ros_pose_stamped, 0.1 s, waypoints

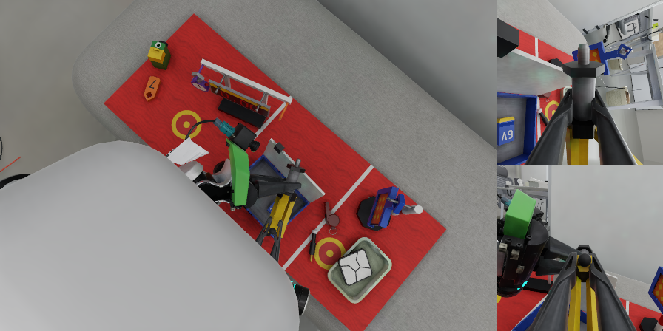R 189 -44 231, 87 42 24, 41 -91 10, 13. L 263 -15 190, 72 -64 -29, -9 -49 86, 17. Camera 168 -14 795, 11 11 -99, 69 -72 0
right_pose: {position: {x: 0.1887, y: -0.0443, z: 0.2314}, orientation: {x: -0.594, y: -0.170, z: -0.775, w: 0.134}}
right_gripper: {position: 0.0127}
left_pose: {position: {x: 0.2631, y: -0.0150, z: 0.1900}, orientation: {x: 0.786, y: 0.159, z: 0.359, w: 0.478}}
left_gripper: {position: 0.0167}

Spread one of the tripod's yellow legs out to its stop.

right_pose: {position: {x: 0.1888, y: -0.0444, z: 0.2331}, orientation: {x: -0.591, y: -0.164, z: -0.778, w: 0.137}}
right_gripper: {position: 0.0218}
left_pose: {position: {x: 0.2618, y: -0.0160, z: 0.1893}, orientation: {x: 0.788, y: 0.156, z: 0.355, w: 0.478}}
left_gripper: {position: 0.0000}
